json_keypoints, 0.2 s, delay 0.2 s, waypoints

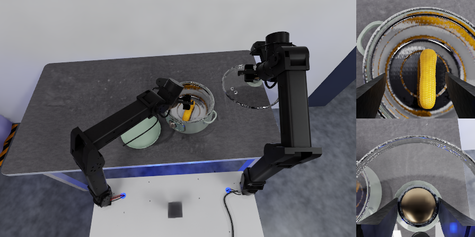R 344 -332 323, 52 -5 -85, -9 -100 0, 46. L 358 -34 190, 61 -31 -73, -32 -94 14, 70. Camera -145 -16 885, 51 -2 -86, -7 -100 -2
{"right": {"points": [280.8, -326.6, 424.6, 346.6, -299.8, 322.5, 340.9, -365.1, 322.7]}, "left": {"points": [285.5, 3.3, 277.8, 343.8, -76.5, 196.1, 372.6, 8.0, 183.8]}}

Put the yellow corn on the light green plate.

{"right": {"points": [278.5, -332.3, 433.5, 346.1, -328.7, 333.9, 344.1, -348.6, 333.9]}, "left": {"points": [309.5, -31.5, 270.4, 354.4, -105.2, 175.6, 386.1, -21.1, 168.2]}}
